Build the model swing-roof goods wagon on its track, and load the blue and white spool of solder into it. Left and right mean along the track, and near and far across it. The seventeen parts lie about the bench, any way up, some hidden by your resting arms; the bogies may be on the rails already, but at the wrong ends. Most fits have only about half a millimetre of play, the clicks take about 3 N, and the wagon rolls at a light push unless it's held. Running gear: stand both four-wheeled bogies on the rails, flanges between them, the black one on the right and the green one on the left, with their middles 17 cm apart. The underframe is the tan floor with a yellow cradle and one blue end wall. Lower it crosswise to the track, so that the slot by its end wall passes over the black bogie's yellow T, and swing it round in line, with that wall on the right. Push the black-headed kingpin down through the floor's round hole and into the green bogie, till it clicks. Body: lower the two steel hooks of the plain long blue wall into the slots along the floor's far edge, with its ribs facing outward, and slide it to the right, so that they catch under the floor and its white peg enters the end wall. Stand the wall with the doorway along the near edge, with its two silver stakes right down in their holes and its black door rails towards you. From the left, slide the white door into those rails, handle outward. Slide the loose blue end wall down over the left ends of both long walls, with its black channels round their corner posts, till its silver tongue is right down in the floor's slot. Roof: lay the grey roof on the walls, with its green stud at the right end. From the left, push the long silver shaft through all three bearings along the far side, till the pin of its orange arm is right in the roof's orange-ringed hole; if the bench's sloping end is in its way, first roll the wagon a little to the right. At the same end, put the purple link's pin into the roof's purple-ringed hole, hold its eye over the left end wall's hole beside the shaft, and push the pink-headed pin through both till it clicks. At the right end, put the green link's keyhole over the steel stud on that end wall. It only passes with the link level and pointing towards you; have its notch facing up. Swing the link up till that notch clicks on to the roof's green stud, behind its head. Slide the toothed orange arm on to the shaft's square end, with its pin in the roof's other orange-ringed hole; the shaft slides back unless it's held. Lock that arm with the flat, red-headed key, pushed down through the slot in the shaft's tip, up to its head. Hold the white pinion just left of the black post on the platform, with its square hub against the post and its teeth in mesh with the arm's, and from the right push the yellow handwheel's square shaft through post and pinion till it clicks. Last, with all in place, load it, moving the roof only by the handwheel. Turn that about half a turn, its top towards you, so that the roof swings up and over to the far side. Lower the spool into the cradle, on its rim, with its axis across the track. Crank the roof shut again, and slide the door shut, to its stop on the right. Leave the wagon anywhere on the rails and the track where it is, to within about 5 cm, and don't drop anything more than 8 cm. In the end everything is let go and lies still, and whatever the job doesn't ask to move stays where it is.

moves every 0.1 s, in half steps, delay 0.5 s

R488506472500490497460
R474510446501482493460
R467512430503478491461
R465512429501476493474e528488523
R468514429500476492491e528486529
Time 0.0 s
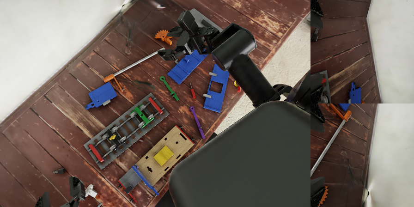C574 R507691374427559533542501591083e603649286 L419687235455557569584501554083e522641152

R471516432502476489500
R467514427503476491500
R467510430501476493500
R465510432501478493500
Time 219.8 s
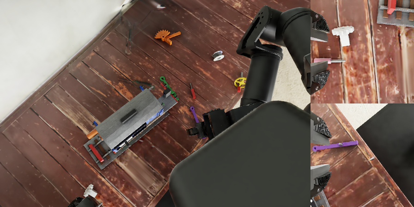C574 R550708283498599511403501476039e588618338 L438723205509599514571503430039e457599140

R517528491503494500500 L502504489
R511518497 L504502496
R510514495e511510491 L504502496
R508514497501498501500e511508491 L503502497
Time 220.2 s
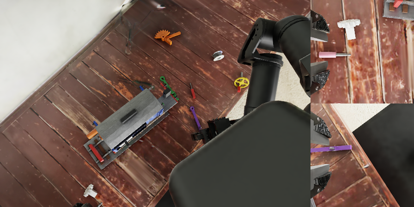C574 R555716281497599513404501471039e589622335 L438724199511599512572501430039e457598139

R508514497 L503502497
R507514498501498501500 L503502497
R506514497501496501500
R507514496
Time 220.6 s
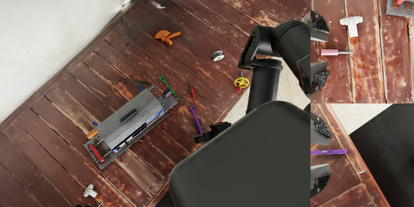C574 R557720279496599514405501468039e589625333 L438724199511599512572500430039e457598139

R504510496
R503506497
hold
hold
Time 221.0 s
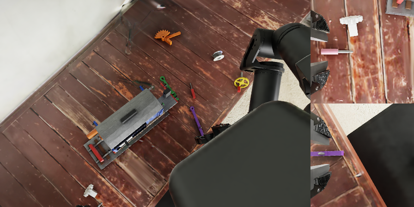C574 R559723279496599515406501467039e591626332 L439724198512599512572500430039e457598139

hold
R497518503
R497532506
R496532507
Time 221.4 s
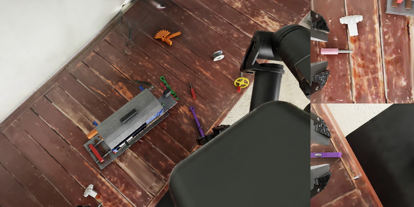C574 R560724278495599516406501467039e591627331 L439725198512599512572500430039e457598139

R496526504
R497516503
R497514503
R496514502
R497514503
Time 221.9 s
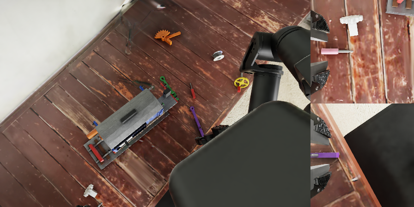C574 R560729279495599515406501467039e591627331 L439725198512599512572500430039e457598139

R497514503
R499516501
R497512500
R497506500500498500461
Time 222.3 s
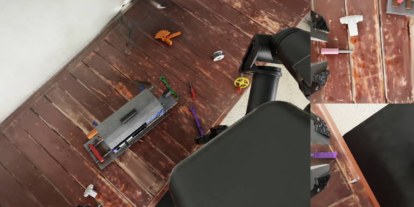C574 R560733280495599516406501466039e590628330 L439725198512599512572500430039e457598139

R497502500500498500461
R497500500500500500471
R496500502500500500489
R496500502500500500489
